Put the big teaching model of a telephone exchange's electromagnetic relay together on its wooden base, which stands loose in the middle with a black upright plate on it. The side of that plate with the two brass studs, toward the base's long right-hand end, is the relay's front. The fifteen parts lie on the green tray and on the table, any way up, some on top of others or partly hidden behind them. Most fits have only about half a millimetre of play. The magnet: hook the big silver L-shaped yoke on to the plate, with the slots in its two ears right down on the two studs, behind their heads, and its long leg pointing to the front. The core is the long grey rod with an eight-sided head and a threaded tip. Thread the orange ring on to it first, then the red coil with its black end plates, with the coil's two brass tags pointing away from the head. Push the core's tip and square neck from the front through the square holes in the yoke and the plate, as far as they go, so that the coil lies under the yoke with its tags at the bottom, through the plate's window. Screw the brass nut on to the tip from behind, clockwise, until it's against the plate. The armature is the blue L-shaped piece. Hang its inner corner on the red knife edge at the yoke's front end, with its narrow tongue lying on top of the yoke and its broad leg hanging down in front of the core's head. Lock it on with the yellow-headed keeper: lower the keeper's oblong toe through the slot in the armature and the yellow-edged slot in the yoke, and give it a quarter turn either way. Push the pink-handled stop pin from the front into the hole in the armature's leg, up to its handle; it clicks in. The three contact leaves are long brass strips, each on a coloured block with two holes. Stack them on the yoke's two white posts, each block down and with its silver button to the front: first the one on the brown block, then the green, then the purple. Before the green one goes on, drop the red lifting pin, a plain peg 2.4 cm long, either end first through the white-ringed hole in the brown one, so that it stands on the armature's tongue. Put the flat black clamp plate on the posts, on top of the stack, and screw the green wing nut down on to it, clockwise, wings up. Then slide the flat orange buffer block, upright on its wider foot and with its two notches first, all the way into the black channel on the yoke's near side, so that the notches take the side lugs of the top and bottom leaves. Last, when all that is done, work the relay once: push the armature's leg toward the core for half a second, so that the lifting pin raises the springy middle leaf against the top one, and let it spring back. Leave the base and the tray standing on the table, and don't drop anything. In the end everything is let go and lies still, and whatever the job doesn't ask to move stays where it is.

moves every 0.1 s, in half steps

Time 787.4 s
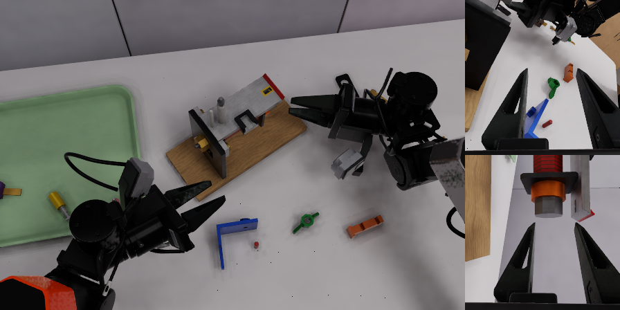C569 R529698351401499516501400500034 L500692309586512550549448430042

L499520490517522525500
L499522492517522525500
L501522492517522525500
L503524490517522525500
L506524489514524526500
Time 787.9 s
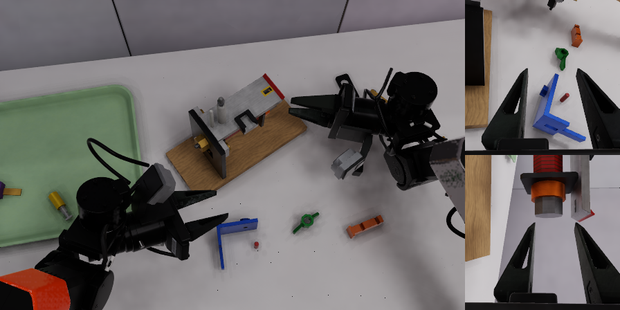C569 R529698351401499516501400500034 L501699305590527534541472413042

L506526489514524526500
L505524491515522524500
L505516495506514513500
L505514495504512513500
L503520492510514518500
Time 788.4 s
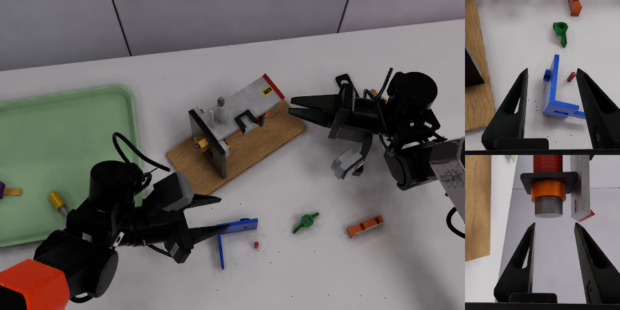C569 R529698351401499516501400500034 L502703303589539523529489405042

L505520493510514518500
L505512497503508508500
L505512497503508508500
L503516494506512513500
L505518493508512515500
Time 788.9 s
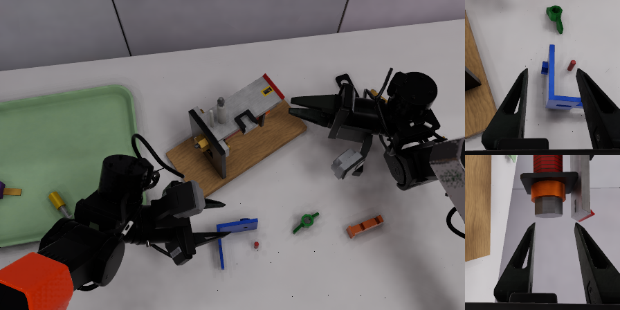C569 R529698351401499516501400500034 L502707302587547517520499402042

L505516495506510513500
L503510494501506508500
L500506498
L500504500
L502504500
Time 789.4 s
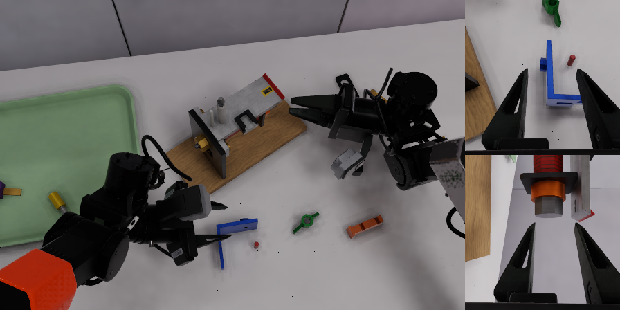C569 R529698351401499516501400500034 L502708301585550515516501401042

L500504498
hold
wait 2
L518514503498500498486
L531524507498500498486
L534530503496502497492
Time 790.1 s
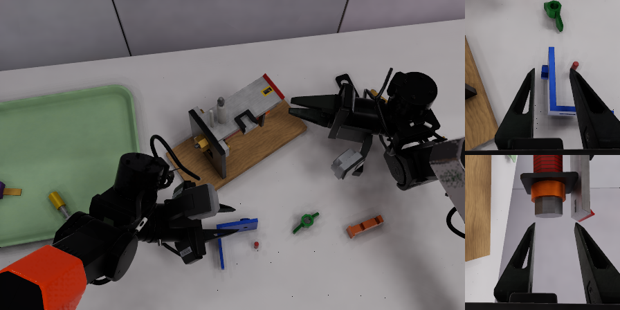C569 R529698351401499516501400500034 L506710302586549515516501401029

L530526502
L524520504
L520514503
L516508504
L516506504
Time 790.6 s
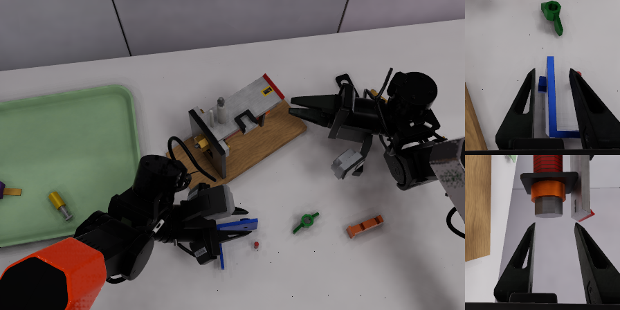C569 R529698351401499516501400500034 L511714302586550513516499401029

L514506504
L514508504
L514508504
L512506504
L506502503
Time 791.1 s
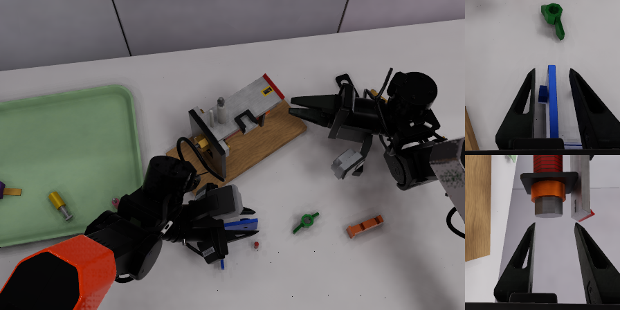C569 R529698351401499516501400500034 L514716303586550513516499401029

hold
L502498502500498500471
L500498502500498500471
L500498500500500498486
L500498500500500498496
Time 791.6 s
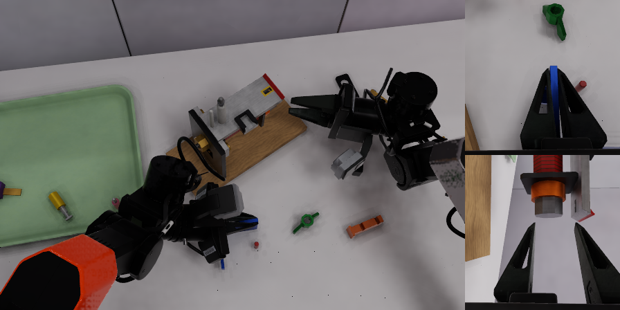C569 R529698351401499516501400500034 L514716303586550514516499401006

L500498502502500500495
L500500502500500500495
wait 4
R537476510487506506500 L500466500
R576452517474512514500 L500434500
R588440521478514515500 L511424510507488497495
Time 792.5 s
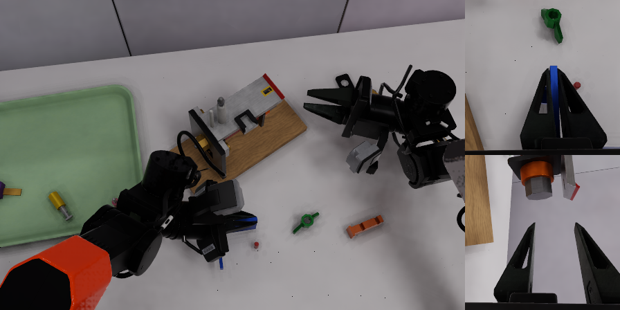C569 R537695353402496521507401514034 L514711304585551514518497402006

R573440515484512512500 L522432517509480495495
R561446509484510512500 L527448510505480497495
R538464504493506507500 L519466505504488499495
R540466506491506507500 L523476507504488499495
R548460505482508510500 L528484516502480498495
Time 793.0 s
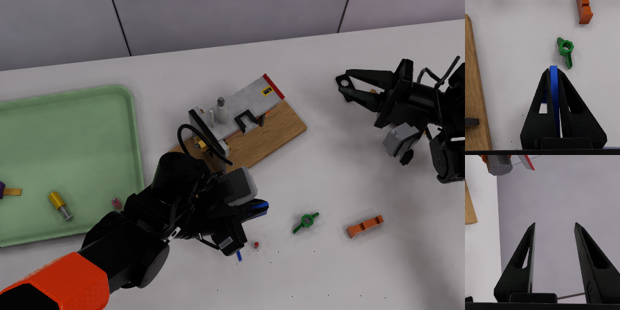C569 R550686356405491529517405527034 L518703307581551529535498406006

R563452511484512512500 L536484517503476496495
R564448503480512513500 L549490525502472498495
R561450495476512515500 L560494533502468498495
R542462492486508510500 L547494521502482498495
R528466486489508508500 L547506523500486498495
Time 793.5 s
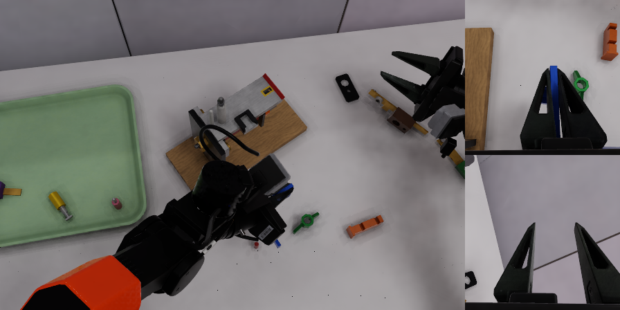C569 R563677357409488540530414542034 L528702314571551548556499417006

R525468481482508512500 L553510538500476500495
R527468482482508512500 L559510539500478500495
R524468477484510510500 L561520535500482500495
R518472472482510512500 L561524541500480500495
R515470468482508512500 L564524544500480500495
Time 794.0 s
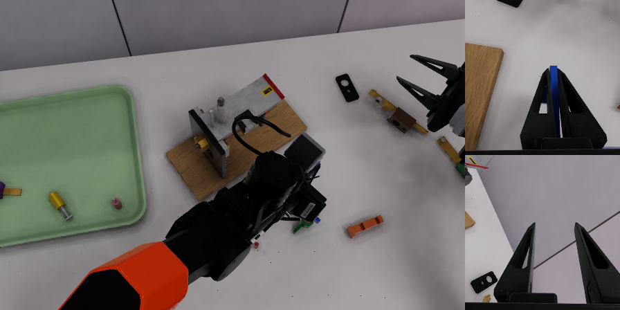C569 R568673352414487549542428555034 L540704325560551562572500431006

R511476477491506507500 L547520527500490500495
R508478475491506507500 L546522529500490500495
R506482471484508510500 L551520540498482500495
R508478463482508512500 L564520546500480498495
R506478473491504509500 L547522527500488500495
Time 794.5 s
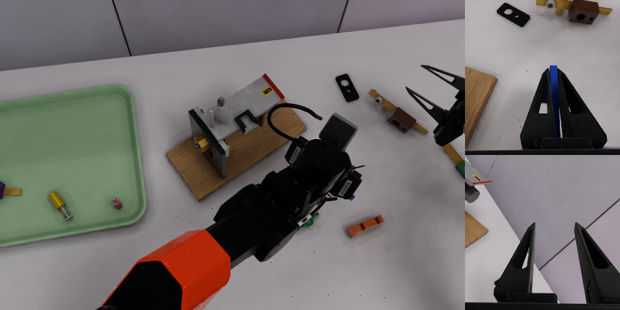C569 R570669346417488555550439562034 L551707334550550570581499442006

R502476460486506510500 L525522508
R498478445473510516500 L508510501
R494472428471510518500 L504494501
R491464422475510517500 L502488500
R491466422475510517500 L502490500
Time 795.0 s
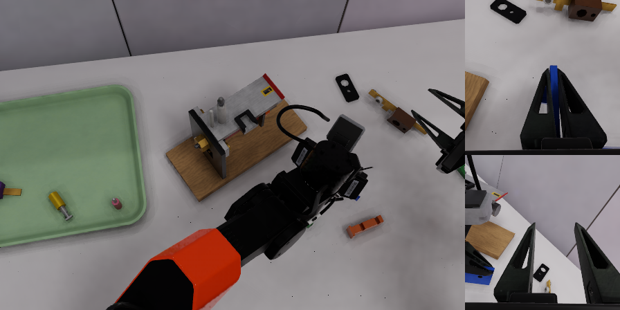C569 R570668334424493565563465570034 L553711335549552570582500443006

R492464420475510519500 L502490500
R493466424479510517500 L502490500
R494468432484508514500 L502492500
R494472445488506510500 L502494500
R497478465495502505500
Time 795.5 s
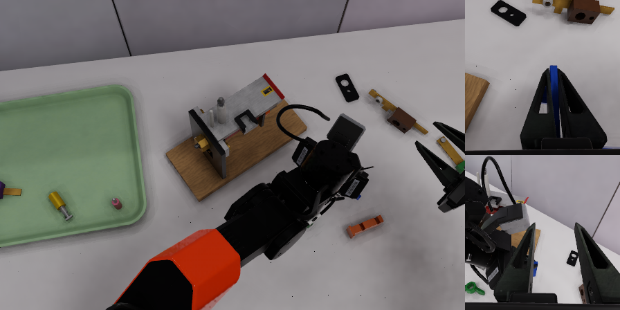C569 R568663320430498571571487569034 L553710335549551570582500443006

R498482471497502506500
R498486475493504507500
R498486475493504507500
R498486475495502505500
R499486480495502505500
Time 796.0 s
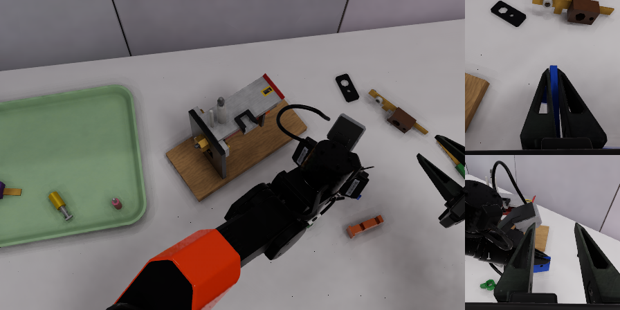C569 R568663316432500573573496568034 L553709335549551570582500443006

R499486482495502505500
R499486482497502504500
R498486484497502504500
R500488488
R499490494
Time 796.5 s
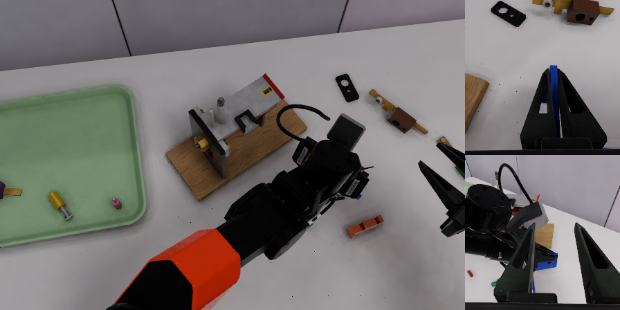C569 R567662313433501574574501567034 L553709335549551570582500443006

R500492498
R500494498
R500494498
R500494498
R500496500
hold
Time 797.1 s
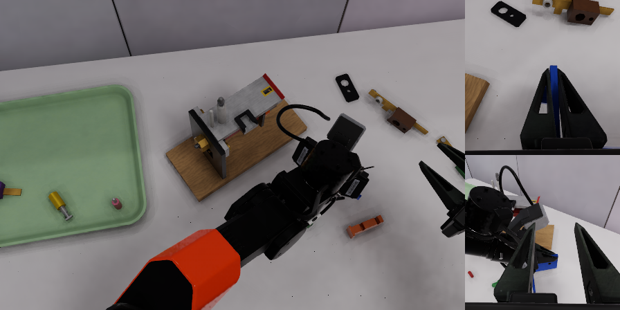C569 R567661312433501574574501567034 L553709335549551570582500443006

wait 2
L500514500
L498522502
L496532499
L494532499
L494528501
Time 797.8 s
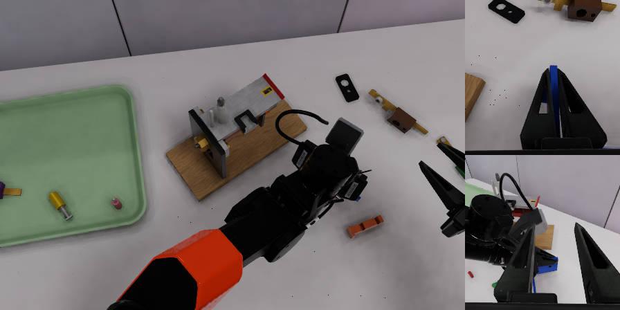C569 R567661312433501574574501567034 L553713335550550571582499443006

L496520501
L496520501
L496520501
L496524501
L495520503
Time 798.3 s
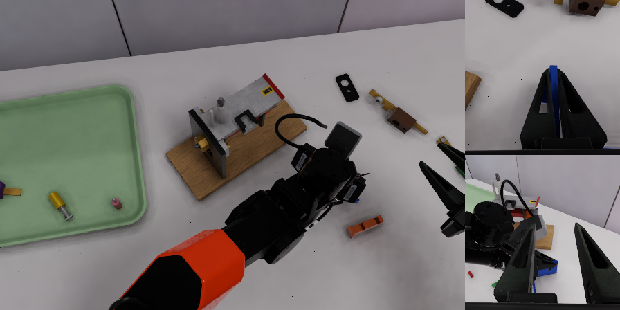C569 R567661312433501574574501567034 L553715335550550571582499443006

L495514503
L494510501
L493510503
L495510503
L495510503
L496510501
L496506501
L498504502
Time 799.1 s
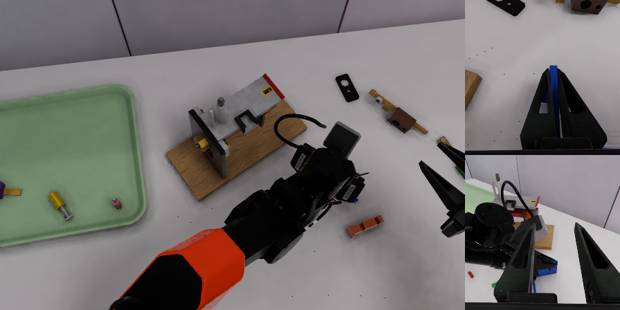C569 R567661312433501574574501567034 L553716335550550571582499443006

L498504500
L498504500
hold
hold
L498502500500500502515
L500502500500500502515
L500500500500500500511
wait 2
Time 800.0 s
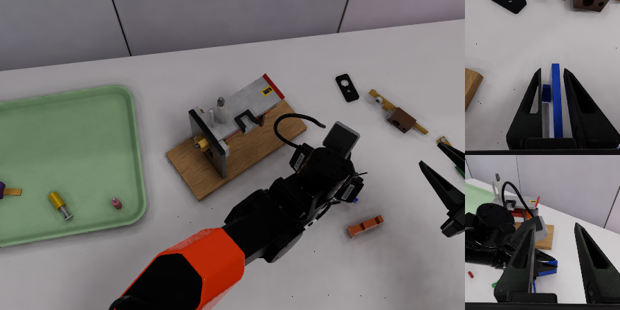C569 R567661312433501574574501567034 L553716335549550571582500443019

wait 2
L493484481
L483470463
R497510504502494486506 L476458454
R493522509502488470506 L474452454
R492522511500486470500 L472442457
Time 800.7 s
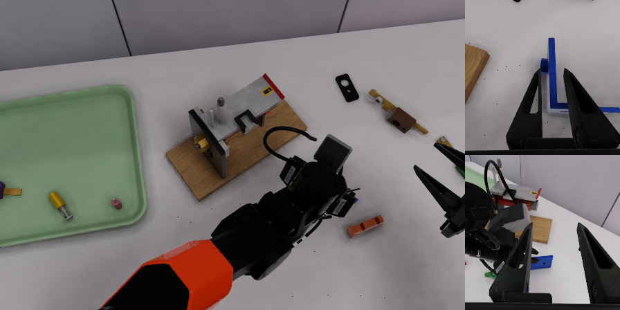C569 R566663313429508570570490571039 L547712327549552570582500443019

R492518511500488476500 L472430459
R491516509499488478500 L472422459
R493510505498492488500 L482446473
R495510507498494488500 L473452478505500495500
R493516507501490480500 L457456475507498495500
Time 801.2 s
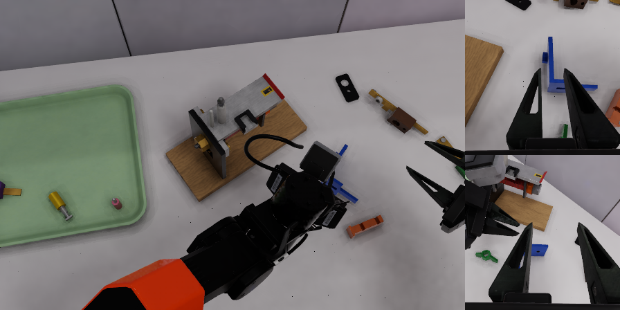C569 R565666314427520565561478576039 L541700320550550571582500443019

R493516509499490478500 L448446472507498497500
R495512509498494488500 L464450483507498495500
R495512509500494486500 L457454488507498493500
R495516507501490480500 L444464484509498495500
R493518509499488478500 L430462482509498495500
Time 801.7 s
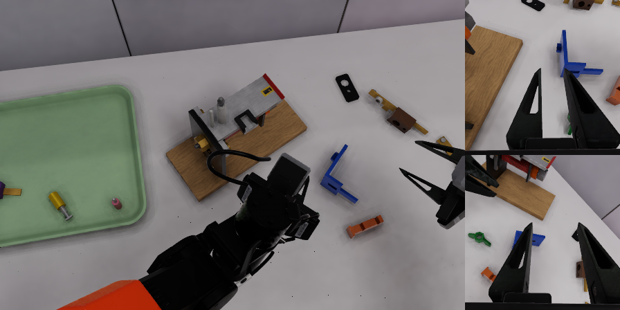C569 R564669315426531560551467580039 L529693315550545574583501444019

R492518511500490476500 L428454481511498492500
R492518511500490476500 L423458485514496490500
R491518509499488478500 L423462485514496490500
R495512507498494488500 L449476490507498495500
R495514507498494486500 L449476492507496495500
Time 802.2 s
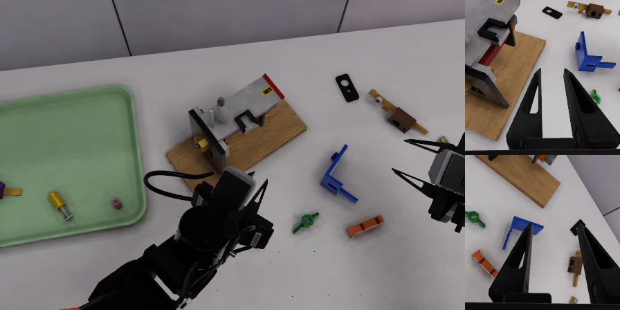C569 R563673317429544554538459583039 L514686312550536579584501446019

R493516507499490480500 L439476491511496494500
R491516509499488478500 L425474489513496492500
R495512509500494486500 L449476490509498493500
R495514507498494486500 L449476490509496495500
R493516507499490480500 L439474489511498494500
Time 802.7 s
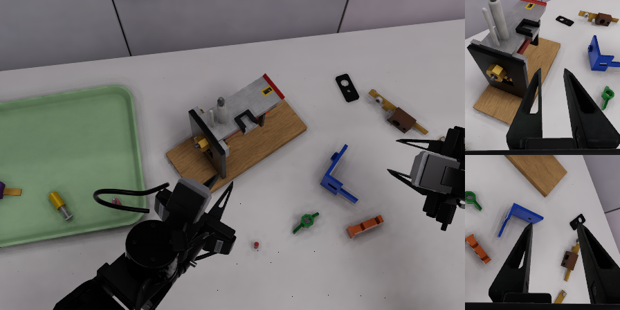C569 R562676318433555550525453585039 L501682310550528582585501447019

R491518509499488478500 L423474489511496492500
R493514507500492488500 L447478492509496493500
R493514507500494486500 L449478492509496495500
R495516507501490480500 L439478489511498494500
R491516507499488478500 L423474489513494492500
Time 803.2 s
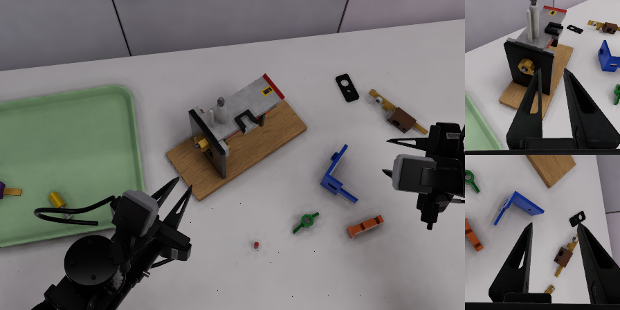C569 R560679319439565546510449585039 L487678308550519584586500449019

R495514507498494486500 L447478492509494495500
R491516509499490482500 L476488496
R490522511500486470500 L496494497
R486526512501484466500
R486530512499482465500
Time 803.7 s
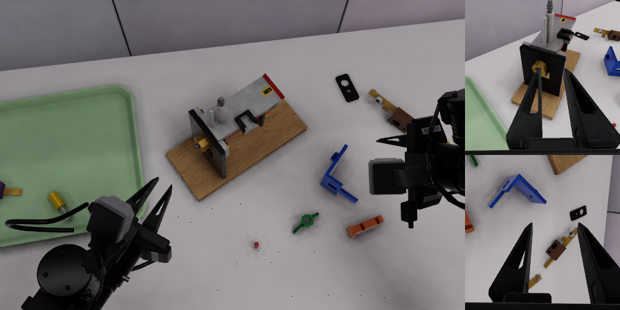C569 R559682321452577542489447584039 L482675307549515586587500451019

R486530512499482464500
R486530514499484464500
R484530514497484465500
R484530514497482465500
R484532514499482464500
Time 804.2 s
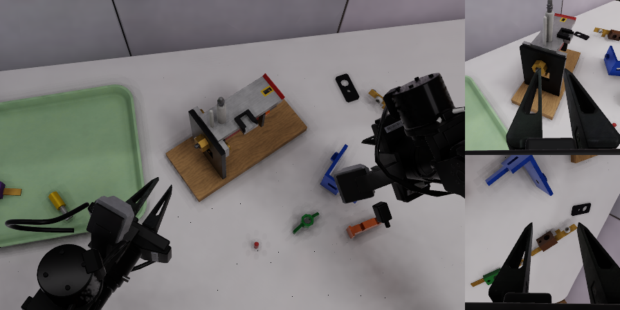C569 R557687324473588538462454580039 L482675307549515586587500451019

R484532514499484464500
R484532512497484463500
R484532514499482464500
R484534514499482464500
R484534512497484465500
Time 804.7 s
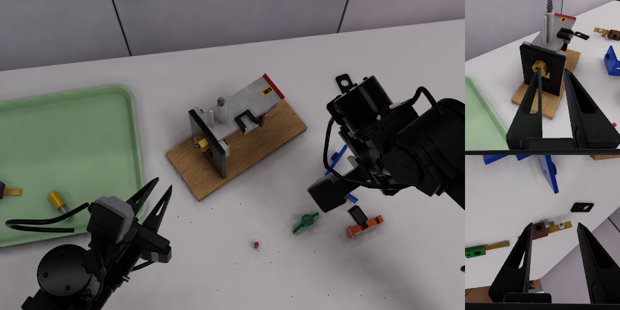C569 R554693327496593538439468572039 L482675307549515586587500451019

R484532512497484463500
R484534514497484463500
R482534512497484467500
R486532510498486471500
R489526506498488475500
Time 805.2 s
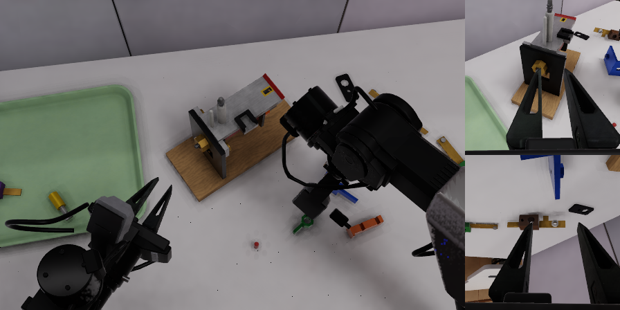C569 R551698329517590539424487564039 L482675307549515586587500451019

R493516503498494486500
R493514505498494486500
R495514505501492482500
R491518507499490480500
R491520505499490482500
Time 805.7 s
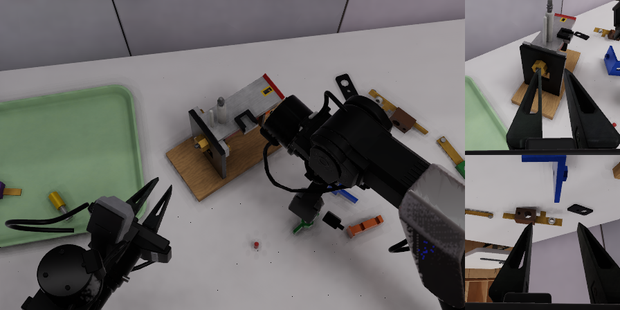C569 R550700331527587542419497559039 L482675307549515586587500451019

R493514503498494490500
R496510499
hold
hold
hold
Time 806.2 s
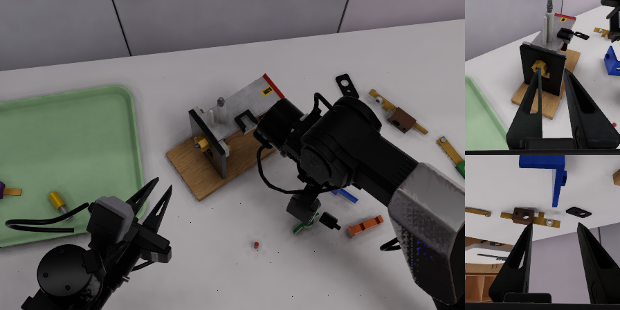C569 R550701331529586541418500557039 L482675307549515586587500451019

R506520511500500502489
R511536520500502502489
R518536517498504500494
R514530512
R510528512
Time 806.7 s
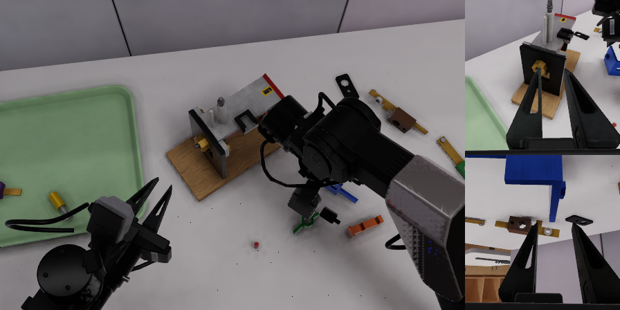C569 R551708335529586542418500558029 L482675307549515586587500451019

R511524510
R507516505
R506514503
R505514505
R507514505
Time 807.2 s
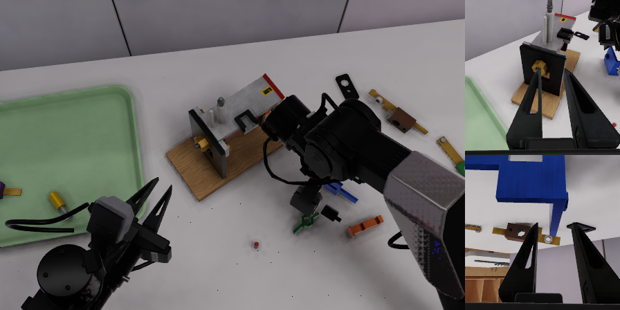C569 R552712337529586541418500558029 L482675307549515586587500451019

R507514505
R506514503
R504508501
R502504498
R502502498500500502471
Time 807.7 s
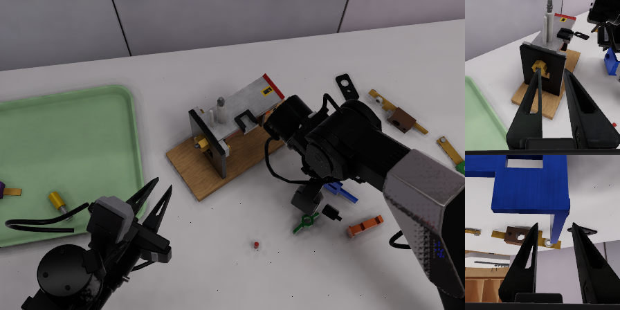C569 R553714337529586541419500558022 L482675307549515586587500451019

R502502500500500502471
R502500500498500500485
R502498500500500500495
R502500500500500500495
R502500500500500500495
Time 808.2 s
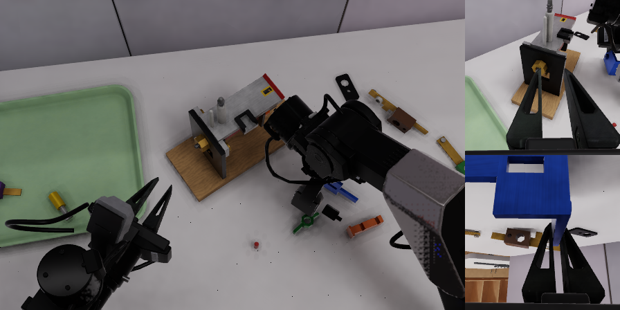C569 R553714337529586541418500558006 L482675307549515586587500451019

hold
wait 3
R498476500 L473486492504500499500
R496454499 L448474484507498495500
R492444503503500505495 L432466482509494495500
R495454507504506515495 L430462480509494493500
